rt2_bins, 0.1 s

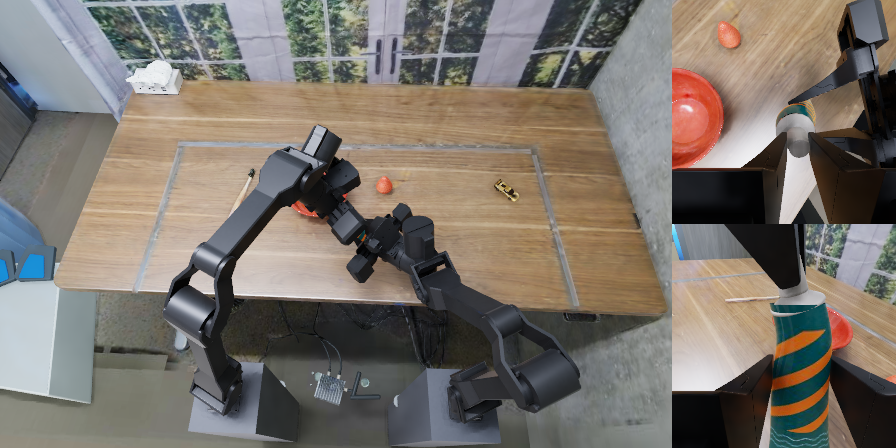R 338 -23 135, 63 70 -35, 77 -62 14, 36. L 342 8 195, 18 -44 -88, -80 -58 12, 13. Camera -96 2 934, 49 3 -87, 3 -100 -1

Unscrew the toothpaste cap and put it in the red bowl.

0 128 128 128 128 128 128 255 128 128 128 124 144 156 255
